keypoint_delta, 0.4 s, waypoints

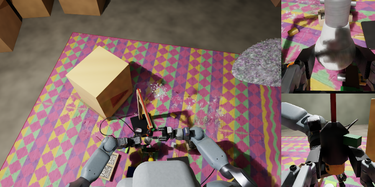R 30 1138 325, -100 0 1, 1 0 100, 38. L 29 1287 322, 86 47 20, 17 12 -98, 52. Camera 1476, -2 88 48, 100 2 0

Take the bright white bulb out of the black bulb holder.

R500500500501500538500500462 L493499493462541540484540458
